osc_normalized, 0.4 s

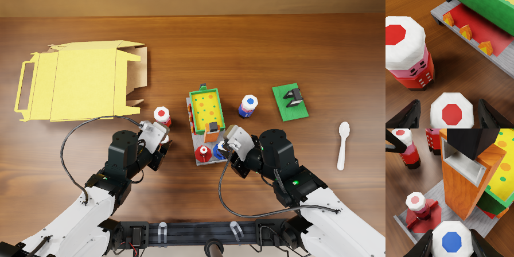R 229 -67 95, 48 62 -63, 79 -61 0, 31. L 265 113 67, 63 -47 -62, -60 -80 1, 50. Camera 61 29 791, 31 -1 -95, -2 -100 0

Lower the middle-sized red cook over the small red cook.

[-0.002, 0.003, -0.002, 0.002, -0.001, 0.014, 0.04, 0.000, 0.000, 0.000, 0.000, 0.000, 0.000, 0.56]
